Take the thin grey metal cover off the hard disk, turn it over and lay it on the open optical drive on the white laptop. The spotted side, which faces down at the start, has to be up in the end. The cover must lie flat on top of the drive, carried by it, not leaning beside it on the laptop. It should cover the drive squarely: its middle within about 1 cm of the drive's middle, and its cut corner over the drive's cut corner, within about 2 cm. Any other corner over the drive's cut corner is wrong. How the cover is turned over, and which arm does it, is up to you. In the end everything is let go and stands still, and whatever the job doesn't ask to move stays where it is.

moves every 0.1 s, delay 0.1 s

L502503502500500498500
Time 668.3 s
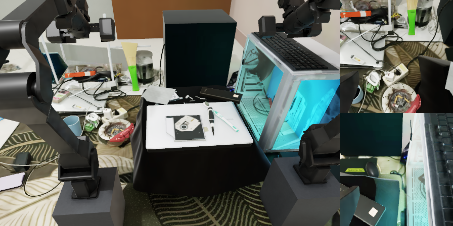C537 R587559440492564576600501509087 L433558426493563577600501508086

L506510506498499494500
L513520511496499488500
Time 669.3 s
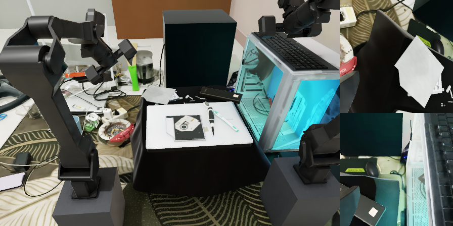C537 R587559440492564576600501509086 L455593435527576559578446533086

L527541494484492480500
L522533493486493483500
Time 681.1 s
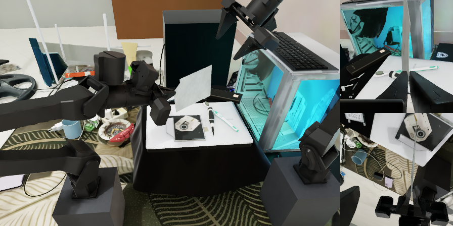C537 R536554397444583506539532414086 L500581381584524549544521413001

L499506488511505501499
L499503493507503500499
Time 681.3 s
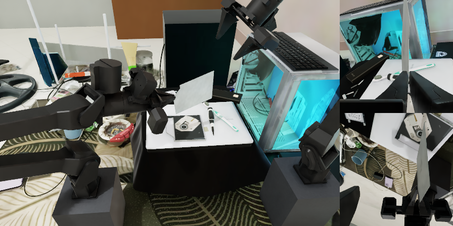C537 R536554397444583506539532414086 L500582378586520547539531414001

L499501498503501500499
hold
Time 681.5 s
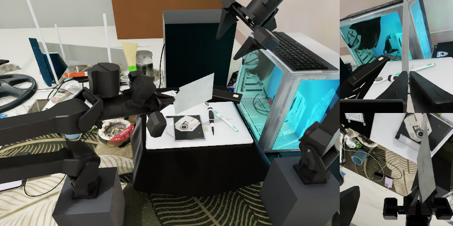C537 R536554397444583506539532414086 L500582377587518546539533414001

hold
hold
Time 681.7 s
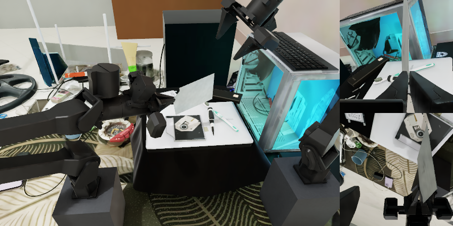C537 R536554397444583506539532414086 L500582377587518546539533414001

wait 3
R498503496500500500481
R495507492499499500481
R493508489499499500493
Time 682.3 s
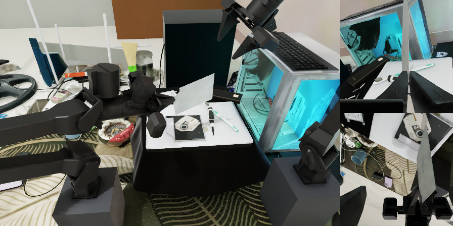C537 R536555396444583506539532414067 L500582377587518546539533414001

R493508489500500501508
R493507489
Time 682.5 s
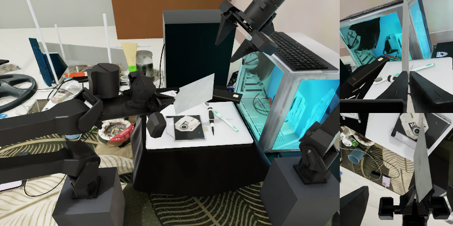C537 R534556394444583505539532414068 L500582377587518546539533414001

R496504494
R496505494500500500481
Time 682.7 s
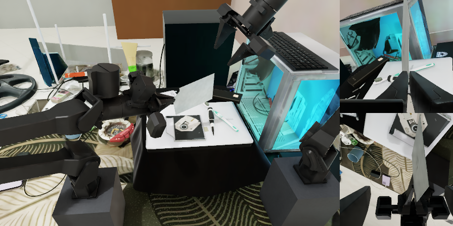C537 R533558392443582505539532414066 L500582377587518546539533414001

R495506491500500500482
R494508489500500500493
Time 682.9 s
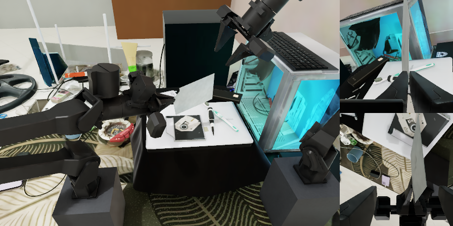C537 R532559390444582505539532414040 L500582377587518546539533414001

R494508489500500501508
R494508489
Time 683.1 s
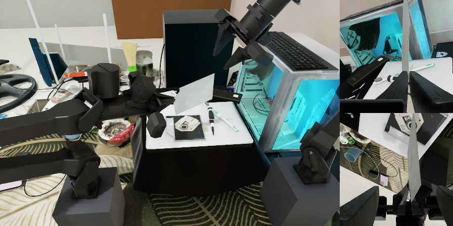C537 R531561388443582505539532414046 L500582377587518546538533414001

R496505494
R496507497499500500475
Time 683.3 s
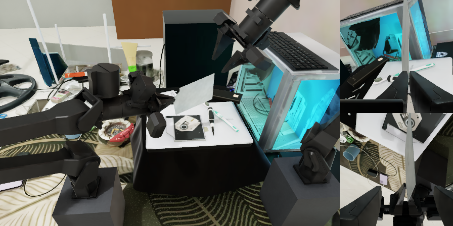C537 R530562386443582505539532414047 L500582377587518546538533414001

R495510497500500500475
R494514496500500500488
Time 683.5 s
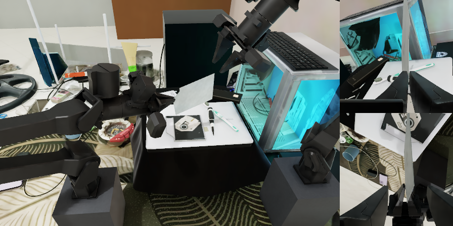C537 R529564385443582504539532414013 L500583377587518546538533414001

R494512497500500500509
R496508499500500500475
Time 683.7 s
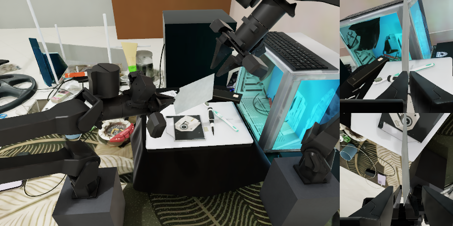C537 R527566385443582505539532414021 L500583377587518546538533414001

R497505500500500500479
R498503500500500500493
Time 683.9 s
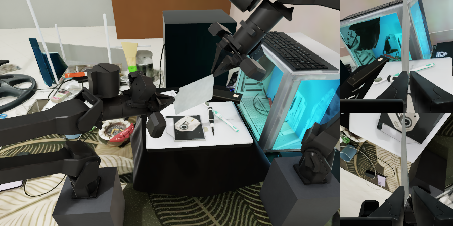C537 R527567385443582505539532414004 L500583377587519546538533414001

hold
hold
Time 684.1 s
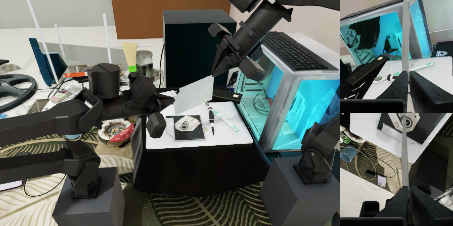C537 R527568385443582505539532414000 L500583377587519546538533414001

hold
L500499500500499500540
L500499500500500500540
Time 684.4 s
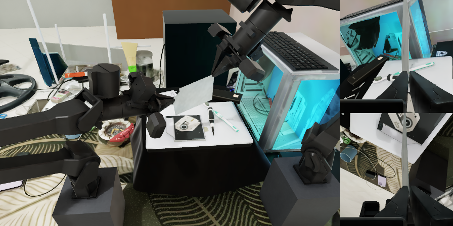C537 R527568385443582505539532414000 L500583377587519546538533414009

L497499499500500500540
L495500499500499500540
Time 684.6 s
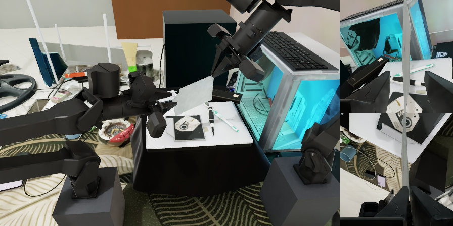C537 R527568385443582505539532414000 L500582377587518546539533414048

L492500495500500500538
L489499494500500500527
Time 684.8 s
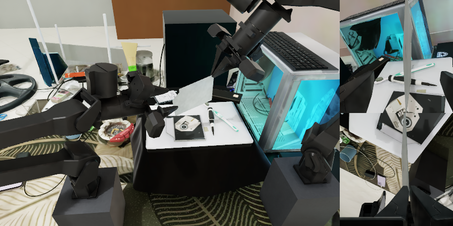C537 R527568385443582505539532414000 L498581376587517547539534414080

L487499494500500501506
L490499494
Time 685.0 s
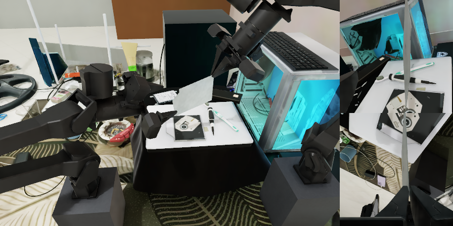C537 R527568385443582505539532414000 L496581375587518546539534414087

R498506502506499499500 L496496497494498503500
R495510503512497498500 L502494499487496506500
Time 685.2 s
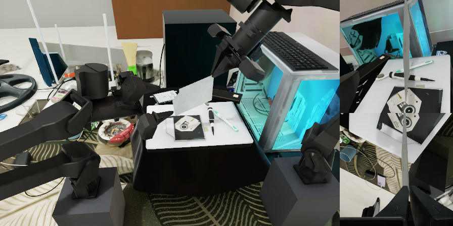C537 R526568385443582505539533414000 L495581374587518546539534414086

R496509503510497498500 L502493499490497505500
R496507503510498498500 L502495500491496506500
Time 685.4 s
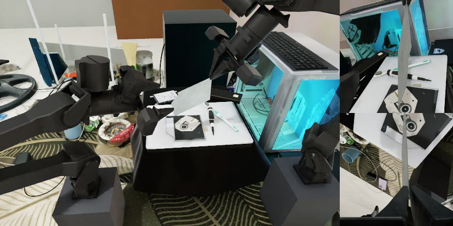C537 R525570385444582511542539418000 L495578374585525547540528413086

R496508503512497498500 L502495499490496508500
R496507503510498498500 L502495499492496506500
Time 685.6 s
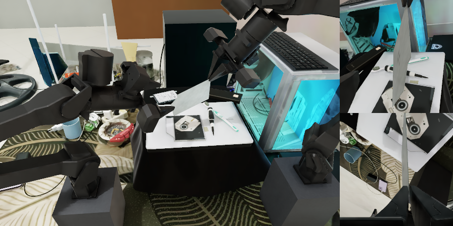C537 R524572386445582517544545423000 L495577374582533547541524412086

R497507503510498498500 L501496499493495507500
R496507502511498498500 L501494498493495509500
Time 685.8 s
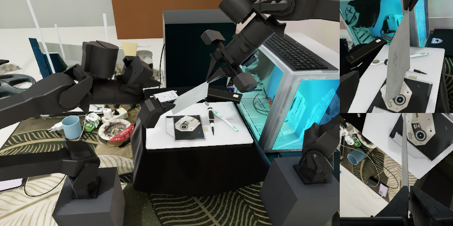C537 R524573386446582520546548425000 L496576373580537547542522412086

R497506502510499498500 L500494499494496507500
R497504502509498499500 L500497500495496507500
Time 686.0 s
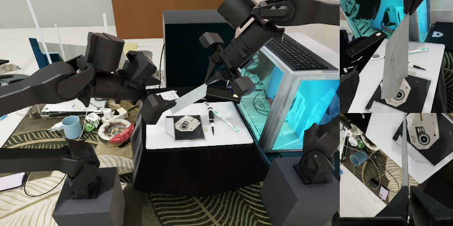C537 R523574387447580526548554431000 L496575373575545548545519413086

R497504502509498499500 L501496498495497508500
R497505501509498499500 L500494498496496508500
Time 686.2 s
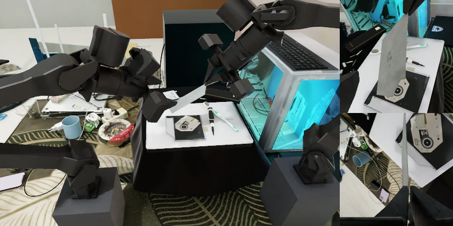C537 R522575387446579530549558435000 L496574373571551548545519413086

R498503501506499499500 L499498499497497505500
R499502501506500500500 L500497499498498504500
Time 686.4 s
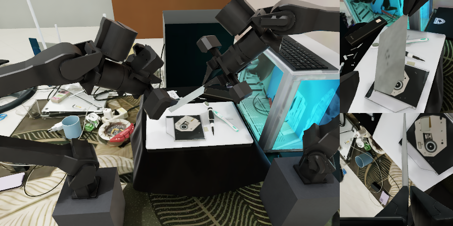C537 R521576387447578532550560438000 L496573373569554548546519413086

R499501501506500500500 L500497499498498505500
R498502500506499499500 L500496498498498505500
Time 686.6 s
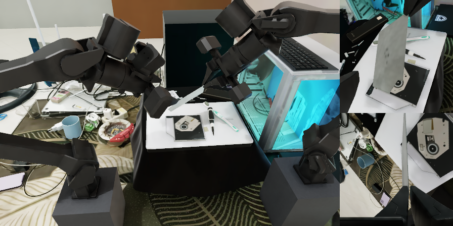C537 R521576387447577535550562440000 L496573372567557548546519413086

R498502500505499499500 L499497499499497505500
R499502501505499500500 L500497499499498505500
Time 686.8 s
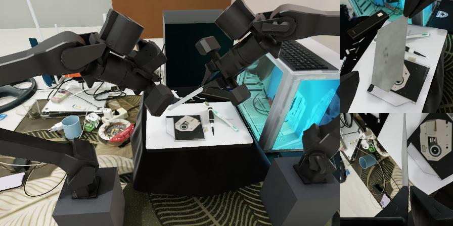C537 R521576387447576538551565443000 L496571372563560549547520414086

R499501500504499500500 L500497499499498504500
R500501500504500500500 L499497499499498503500
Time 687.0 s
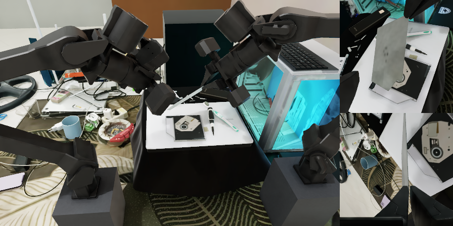C537 R520576387446574540551566446000 L496571372561562549548521415086

R499501500504500500500 L499497499500498503500
R499502500505500499500 L500497499500498504500
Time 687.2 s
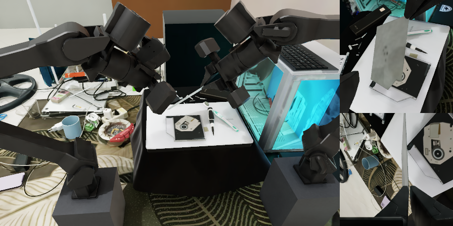C537 R520577387446574541552567447000 L496570372560563550548521415086

R499501500505499499500 L500496499500498504500
R499501500504499500500 L499496499500498504500
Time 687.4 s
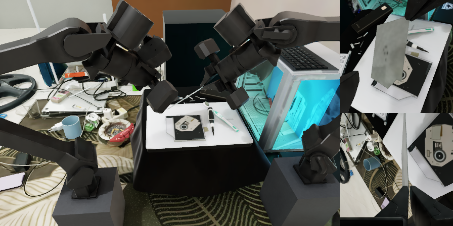C537 R520577387447573543552569449000 L496569371558564550549523416086

R499501501504500500500 L499497499500499504500
R500501501504500500500 L500497499500499504500
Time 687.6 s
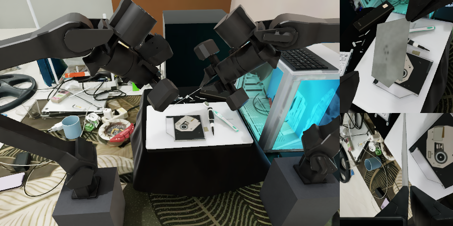C537 R520577387446571545552570452000 L496568371555566551549524416086

hold
hold
